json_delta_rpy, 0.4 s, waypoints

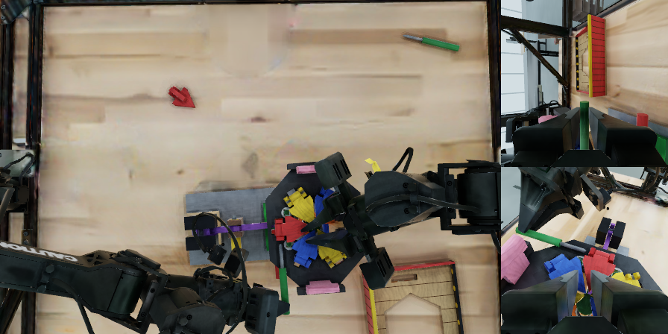R -59 -69 183, -31 77 -56, 91 41 5, 13. L -167 -24 168, -19 -85 -50, -3 51 -86, 10. Camera 3 -4 870, 5 3 -100, 0 -100 -3

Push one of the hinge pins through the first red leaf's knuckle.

{"right": {"rotation": {"roll": 0.4, "pitch": -0.1, "yaw": -0.2}}, "left": {"position": {"x": 6.0, "y": 0.0, "z": -2.0}, "rotation": {"roll": 0.3, "pitch": -0.3, "yaw": 0.0}, "grip": 0.00}}
